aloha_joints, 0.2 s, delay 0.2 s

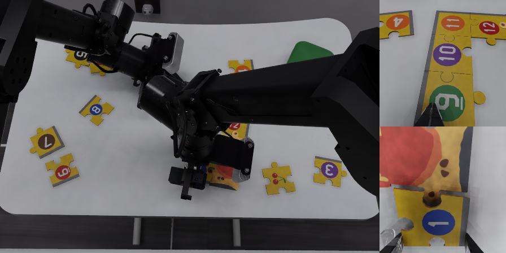R joints 53 124 74 -38 1 153, 231 -5 22, -1 2 -100, -98 20 1, 52. L joints -18 146 91 -17 55 72, 409 16 11, -11 -84 -53, -99 14 -2, 0. Camera -12 10 711, 42 -2 -91, 0 -100 2
[-0.313, 2.541, 1.593, -0.297, 0.960, 1.251, 0.00, 0.928, 2.163, 1.288, -0.669, 0.014, 2.675, 0.59]

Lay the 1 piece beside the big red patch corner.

[-0.313, 2.550, 1.583, -0.291, 0.918, 1.246, 0.00, 0.929, 2.169, 1.289, -0.665, 0.021, 2.681, 0.47]
